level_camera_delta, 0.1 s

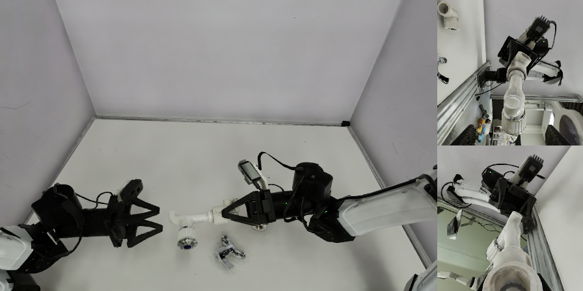R 28 483 325, -99 7 -14, -1 87 50, 38. L -125 493 314, 100 2 8, 2 -100 1, 62. Camera 682, 1 66 75, 100 -2 0

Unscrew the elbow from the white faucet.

R499493508501506502462 L500490501503499495501
